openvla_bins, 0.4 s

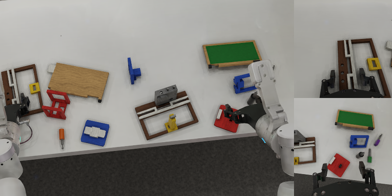R 234 17 996, -16 -31 94, 96 -28 7, 69. L -367 9 1124, -22 -52 83, 97 -24 10, 53. Camera 1060, 0 -39 -92

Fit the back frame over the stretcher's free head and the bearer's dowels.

128 128 128 128 128 128 248 127 126 133 128 128 128 46
